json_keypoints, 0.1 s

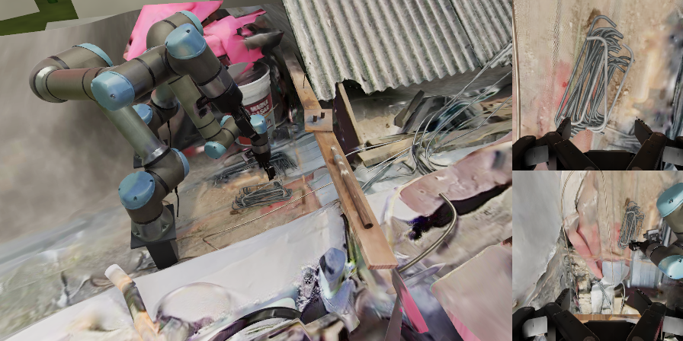R 379 -267 523, 49 1 -87, -1 100 0, 87. L 505 -23 60, 17 2 -99, -22 98 -2, 88. Camera 216 -903 1032, 18 67 -72, 97 -26 0
{"right": {"points": [319.6, -268.4, 627.0, 379.3, -320.9, 522.3, 377.9, -213.5, 522.7]}, "left": {"points": [484.8, -26.0, 178.5, 493.5, 29.1, 59.5, 517.0, -75.9, 61.2]}}

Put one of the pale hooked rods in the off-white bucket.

{"left": {"points": [466.3, -23.5, 101.5, 474.7, 31.9, -17.4, 498.2, -73.1, -16.1]}}
